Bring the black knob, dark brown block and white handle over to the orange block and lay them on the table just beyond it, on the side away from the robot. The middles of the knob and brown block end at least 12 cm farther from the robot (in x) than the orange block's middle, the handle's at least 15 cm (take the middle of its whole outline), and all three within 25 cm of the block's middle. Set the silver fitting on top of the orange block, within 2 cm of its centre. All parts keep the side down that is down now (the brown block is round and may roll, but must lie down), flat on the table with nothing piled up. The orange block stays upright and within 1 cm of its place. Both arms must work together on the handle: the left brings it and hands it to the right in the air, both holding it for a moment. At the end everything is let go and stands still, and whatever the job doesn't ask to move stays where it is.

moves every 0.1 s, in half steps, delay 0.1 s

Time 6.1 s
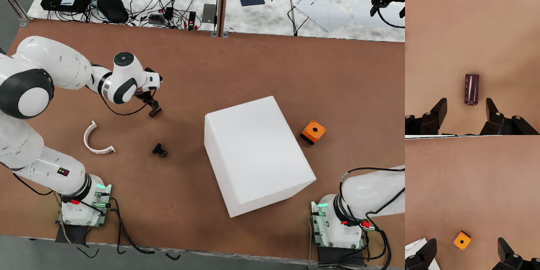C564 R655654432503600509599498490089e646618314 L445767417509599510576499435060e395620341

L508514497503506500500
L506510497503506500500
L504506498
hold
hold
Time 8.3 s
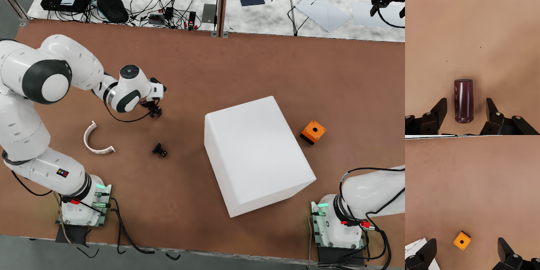C564 R655654432503600509599498490089e646618314 L448782416510599510572500430060e400626354

L502508515
L501504514
L501500514
L499500513
L500498511
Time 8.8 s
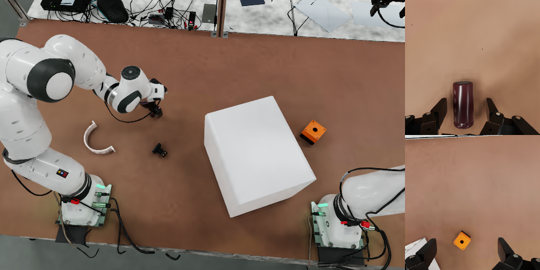C564 R655654432503600509599498490089e646618314 L448783417510599510572500431060e401628356

L500500511
L502500510
L502500507
hold
hold
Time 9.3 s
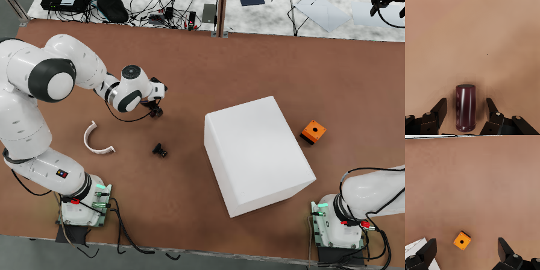C564 R655654432503600509599498490089e646618314 L448783418510599511574500432060e401628356

L497500497499502501460
L497500497499502501460
L497500497499502501460
L499498499499502501460
L497498500500502500470
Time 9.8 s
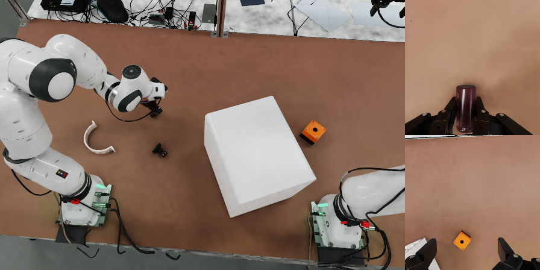C564 R655654432503600509599498490089e646618314 L448783418509599511574500432030e402628356

L499498499500502500470
L499498499500502500470
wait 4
L499484499
L499470499
L499440499
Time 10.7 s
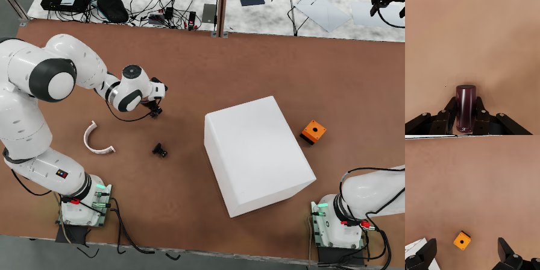C564 R655654432503600509599498490089e646618314 L448783418509599510573500432030e401628356

L497412500
L497400500
L496402499
L495428493
L494458489
